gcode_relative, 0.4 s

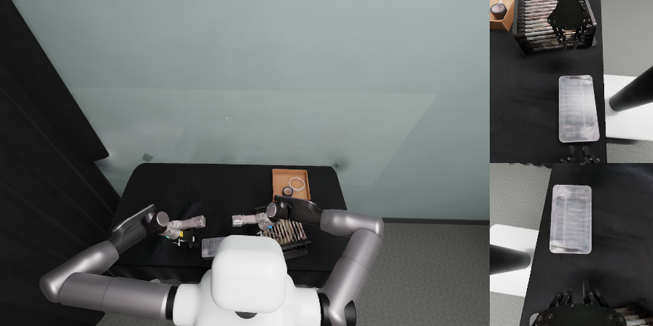R 339 12 113, -7 51 -86, 99 14 0, 16. L 305 234 110, 8 -55 -83, -99 -14 0, 16. Camera -125 4 1234, 63 2 -78, 4 -100 1

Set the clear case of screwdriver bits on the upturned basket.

T1 G91 G1 X-4.3 Y12.1 Z-5.7 A0.0 B0.0 C0.0 S14.8
T2 G91 G1 X-2.8 Y10.7 Z-2.8 A0.3 B0.3 C-0.7 S15.0
